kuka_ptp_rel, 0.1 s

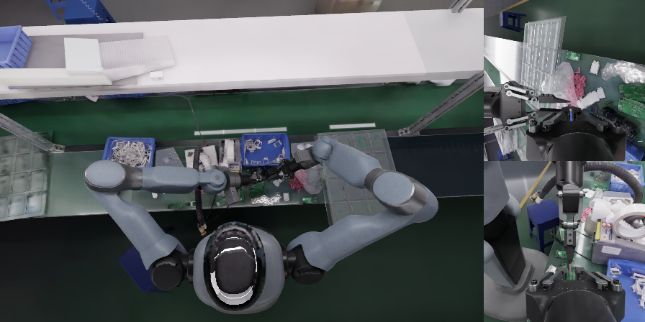R joints -91 -51 31 111 73 25 -47, 336 -159 208, -14 63 -77, 97 22 0, 16. L joints 126 57 -87 -128 -9 10 13, 331 -138 212, 18 -75 -64, -15 62 -77, 6. Camera 66 -18 1287, 31 -1 -95, -5 -100 0

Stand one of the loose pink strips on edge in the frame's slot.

R: PTP_REL {A1 0.09, A2 0.05, A3 -0.04, A4 0.00, A5 0.03, A6 0.00, A7 -0.07}
R: GRIP(9.5)
L: PTP_REL {A1 0.02, A2 -0.07, A3 0.03, A4 -0.05, A5 -0.04, A6 0.01, A7 -0.01}
L: GRIP(1.4)
